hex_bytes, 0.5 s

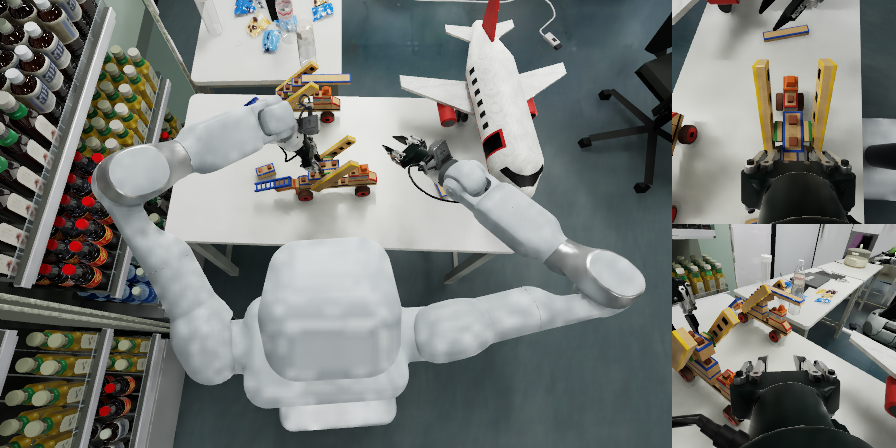R 150 992 588, -53 53 67, 76 -6 65, 41. L -55 1042 533, 33 94 2, 10 -1 -100, 31. Camera 1216, -1 95 32, 100 1 0

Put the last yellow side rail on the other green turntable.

8008008008008008008997D480387980D7B3845FFF
